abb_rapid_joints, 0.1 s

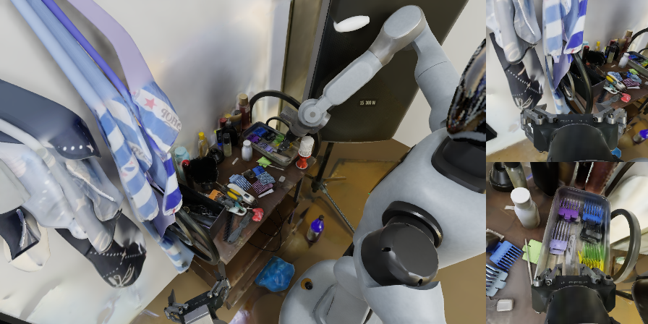R joints -135 -61 69 105 144 -14 40, 516 -164 30, 39 -2 -92, 23 -97 12, 30. L joints 143 -53 -112 -121 -53 36 51, 295 467 223, 74 -30 -60, -35 -93 3, 102. Camera 61 533 917, 45 -46 -77, -72 -69 0
T_ROB_R: MoveAbsJ [-135.3,-61.3,68.6,105.5,144.3,-13.5,40.4], vmax, fine, tool0;
T_ROB_R: g_MoveTo 30.2;
T_ROB_L: MoveAbsJ [142.7,-52.8,-112.1,-120.8,-52.7,35.6,51.3], vmax, fine, tool0;
T_ROB_L: g_MoveTo 101.8;

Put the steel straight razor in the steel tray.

T_ROB_R: MoveAbsJ [-135.3,-61.3,68.6,105.3,144.1,-13.7,40.2], vmax, fine, tool0;
T_ROB_R: g_MoveTo 37.5;
